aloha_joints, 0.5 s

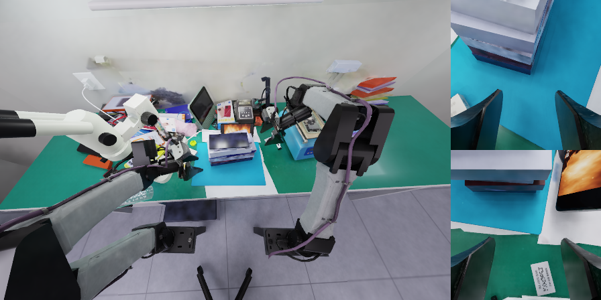R joints -6 133 111 -86 -49 -116, 407 -165 71, -12 78 -62, 98 18 3, 67. L joints 9 77 28 -5 63 50, 270 133 75, 41 -84 -36, -90 -44 1, 55. Camera 56 2 562, 50 3 -87, 1 -100 -3
[0.159, 1.337, 0.481, -0.080, 1.096, 0.870, 0.63, -0.105, 2.324, 1.932, -1.503, -0.861, -2.028, 0.77]

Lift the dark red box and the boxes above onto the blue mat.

[0.127, 1.412, 0.406, 0.141, 1.125, 0.811, 0.63, -0.080, 2.334, 1.842, -1.501, -0.915, -2.055, 0.76]
